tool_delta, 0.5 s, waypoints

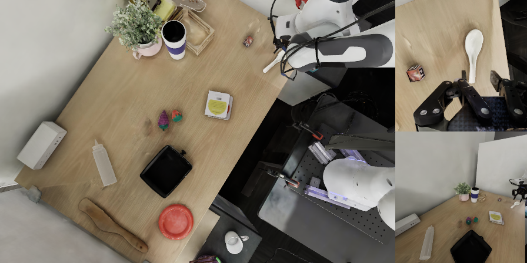R 332 821 369, 0 100 -1, 64 -1 -77, 48. Camera 902, 0 100 8, 100 0 0

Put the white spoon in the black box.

R500496559500500500501
